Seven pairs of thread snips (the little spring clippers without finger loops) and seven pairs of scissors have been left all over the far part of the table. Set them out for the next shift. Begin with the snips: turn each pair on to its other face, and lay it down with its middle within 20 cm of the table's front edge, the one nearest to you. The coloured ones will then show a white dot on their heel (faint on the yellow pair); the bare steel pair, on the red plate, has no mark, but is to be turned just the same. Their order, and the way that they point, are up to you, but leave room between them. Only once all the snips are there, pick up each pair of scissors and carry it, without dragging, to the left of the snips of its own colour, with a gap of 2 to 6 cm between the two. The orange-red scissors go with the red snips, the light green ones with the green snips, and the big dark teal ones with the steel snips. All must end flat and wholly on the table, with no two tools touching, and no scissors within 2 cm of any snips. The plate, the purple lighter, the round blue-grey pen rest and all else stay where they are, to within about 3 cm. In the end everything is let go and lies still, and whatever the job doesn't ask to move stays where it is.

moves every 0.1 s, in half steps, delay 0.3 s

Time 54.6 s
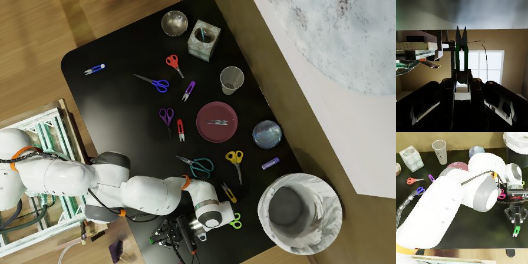C583 R450829177409518463538500408021e428741235

R553592533520502459490
R544592529521504455490
R534590526520504453490
R519578523517506458490
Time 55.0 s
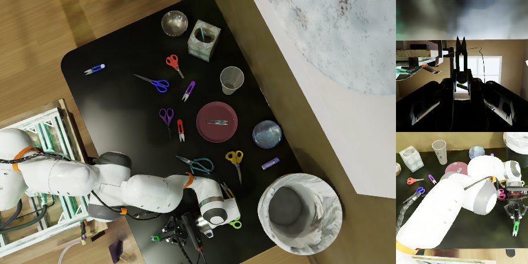C583 R457833179411526462539500408021e428746235

R505562526514506466490
R497546528509508476490
R494536532507506483490
R492534532504506486490
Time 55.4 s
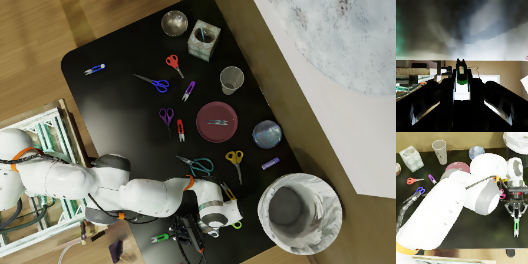C583 R464841179418544464541501409021e428742233

R492534532504506488490
R492534532502506489490
R493532530503506490490
R492528526504506492490
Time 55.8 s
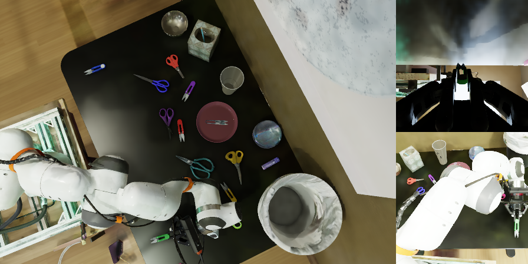C583 R464842179420549465541501409020e428738232

R493518517502504495490
R496510508
hold
hold
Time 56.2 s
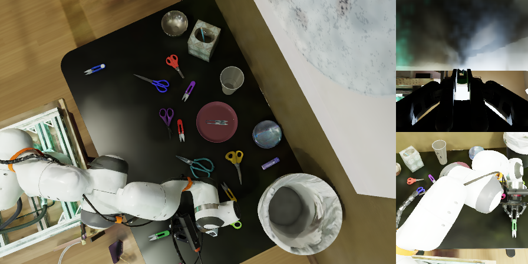C583 R464845183421552468538501408020e428736232

hold
hold
hold
R499498498
